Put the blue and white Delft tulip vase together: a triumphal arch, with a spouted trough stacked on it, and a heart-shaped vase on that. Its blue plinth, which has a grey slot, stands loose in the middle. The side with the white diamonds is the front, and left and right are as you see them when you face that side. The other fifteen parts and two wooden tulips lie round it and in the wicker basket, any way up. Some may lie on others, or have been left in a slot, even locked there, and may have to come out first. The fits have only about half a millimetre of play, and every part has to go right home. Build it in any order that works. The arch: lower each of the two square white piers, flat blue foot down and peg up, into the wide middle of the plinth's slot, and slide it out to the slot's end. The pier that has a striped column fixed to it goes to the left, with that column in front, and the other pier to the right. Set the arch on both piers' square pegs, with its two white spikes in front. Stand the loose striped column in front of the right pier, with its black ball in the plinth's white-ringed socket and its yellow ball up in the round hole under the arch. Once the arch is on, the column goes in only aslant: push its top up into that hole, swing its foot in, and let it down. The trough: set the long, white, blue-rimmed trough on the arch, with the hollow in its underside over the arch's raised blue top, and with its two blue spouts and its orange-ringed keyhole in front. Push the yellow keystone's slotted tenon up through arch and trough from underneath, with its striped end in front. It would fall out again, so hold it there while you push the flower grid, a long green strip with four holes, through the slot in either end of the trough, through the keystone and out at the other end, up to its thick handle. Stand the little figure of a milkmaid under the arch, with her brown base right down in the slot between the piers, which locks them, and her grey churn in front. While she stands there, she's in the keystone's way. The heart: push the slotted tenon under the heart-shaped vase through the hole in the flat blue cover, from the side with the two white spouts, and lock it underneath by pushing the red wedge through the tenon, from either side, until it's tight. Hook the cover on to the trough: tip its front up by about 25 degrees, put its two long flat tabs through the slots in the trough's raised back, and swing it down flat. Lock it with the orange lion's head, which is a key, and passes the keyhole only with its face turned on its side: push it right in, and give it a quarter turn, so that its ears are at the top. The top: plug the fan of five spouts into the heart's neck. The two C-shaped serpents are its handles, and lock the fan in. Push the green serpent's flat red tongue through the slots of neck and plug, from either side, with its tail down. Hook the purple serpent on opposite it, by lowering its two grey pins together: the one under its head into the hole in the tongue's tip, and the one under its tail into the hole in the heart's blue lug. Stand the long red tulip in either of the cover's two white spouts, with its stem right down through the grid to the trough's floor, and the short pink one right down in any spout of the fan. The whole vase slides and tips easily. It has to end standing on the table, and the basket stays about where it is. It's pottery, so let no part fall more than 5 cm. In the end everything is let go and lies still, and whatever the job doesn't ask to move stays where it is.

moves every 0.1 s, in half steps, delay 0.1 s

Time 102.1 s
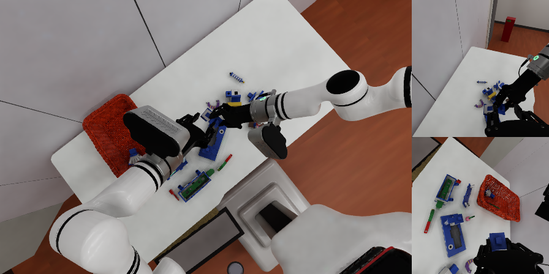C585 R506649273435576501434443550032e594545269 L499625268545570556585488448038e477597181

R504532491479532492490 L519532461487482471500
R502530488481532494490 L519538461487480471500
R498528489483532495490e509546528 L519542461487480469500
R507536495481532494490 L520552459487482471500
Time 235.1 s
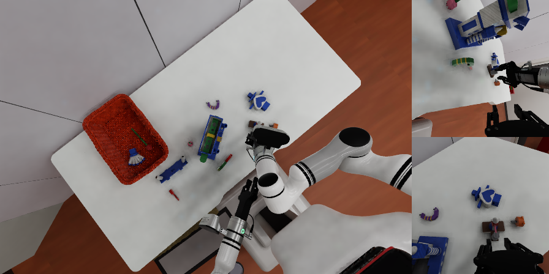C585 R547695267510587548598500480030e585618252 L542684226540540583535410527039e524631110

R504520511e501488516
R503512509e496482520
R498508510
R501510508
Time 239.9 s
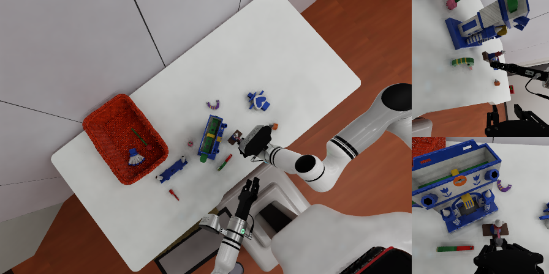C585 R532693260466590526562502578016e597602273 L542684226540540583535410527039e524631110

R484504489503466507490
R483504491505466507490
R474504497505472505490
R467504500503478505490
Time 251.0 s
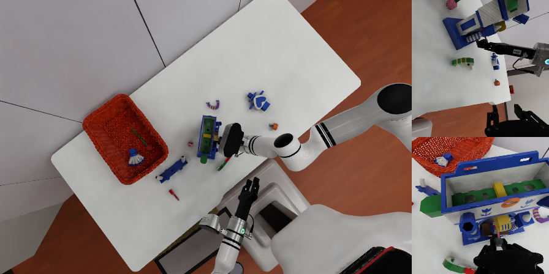C585 R513697261456589513529500596016e591598272 L542684226540540583535410527039e524631110

R495510493
R500500500
R500500500
R502492498
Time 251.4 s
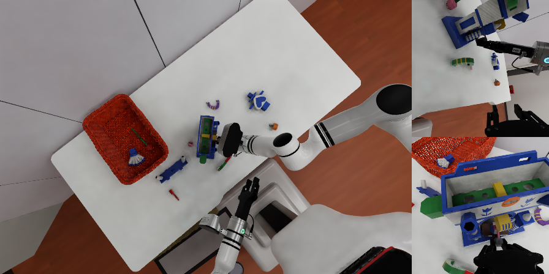C585 R512697261455588513528500596016e591598272 L542684226540540583535410527039e524631110

R500492498
R496492499
R492494499
R492494499
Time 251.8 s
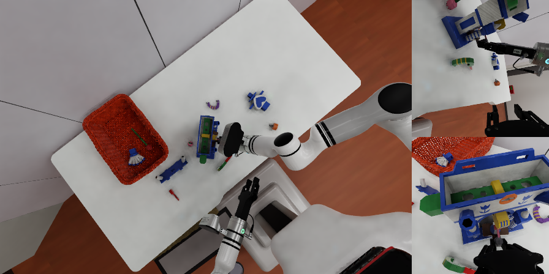C585 R513696261456589513529500596016e591597272 L542684226540540583535410527039e524631110

R492494499
R498492500502490500490
R502492500504480499490
R504490501503476496490
R504488501503476496490
R497490504502488500490
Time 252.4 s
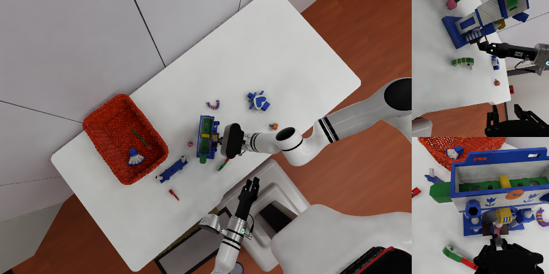C585 R515696261458590508514497599016e591594274 L542684226540540583535410527039e524631110

R492492501
R492494497
R492494497
R492494499
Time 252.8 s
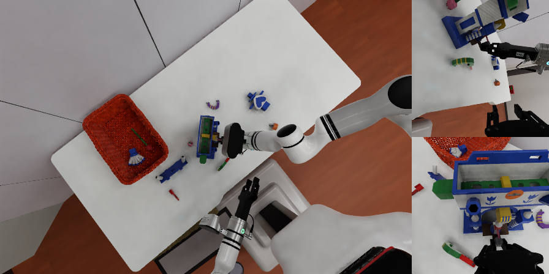C585 R515696261458590508511497599016e592592274 L542684226540540583535410527039e524631110

R492496499
R492496499
R492496499
R492494499
R492494499
R492496499
R492494499
R492494497
R492494497
R492494499
R492496499
R490496500497498506490
R490498500492496509490
R487498504495498507490
R483496503
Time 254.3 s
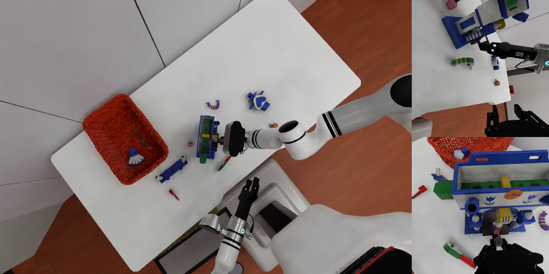C585 R515696262455589505510500600016e593592275 L542684226540540583535410527039e524631110

R472494499
R467494494
R462494495
R460494495
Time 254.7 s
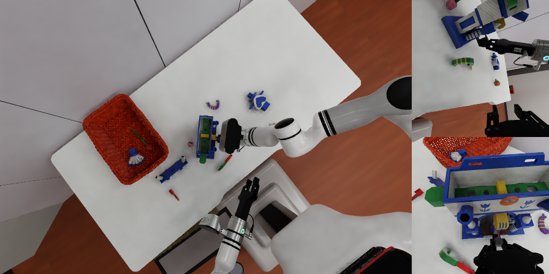C585 R512696263455589505511500599016e591592274 L542684226540540583535410527039e524631110

R469492492
R473492491
R471492493
R477492492
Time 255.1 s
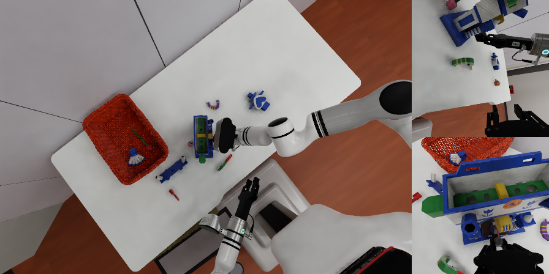C585 R507696263455589505511500599016e588593272 L542684226540540583535410527039e524631110

R485492493
R489494496
R489500496
R491506496
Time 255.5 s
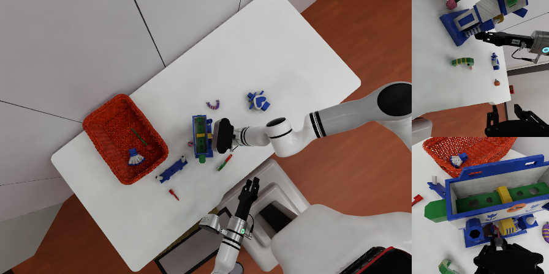C585 R506696263455589504510500599016e587593271 L542684226540540583535410527039e524631110

R491506496
R495510495
R497516493
R500500500
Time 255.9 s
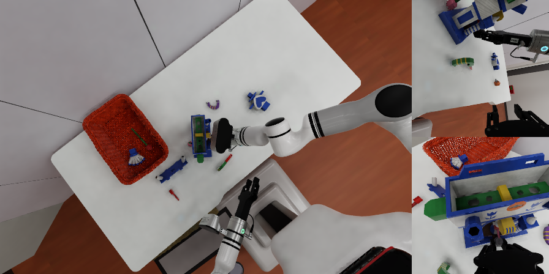C585 R505697263453588504510500599016e587593271 L542684226540540583535410527039e524631110

hold
R494490501
R494488501
R494490501
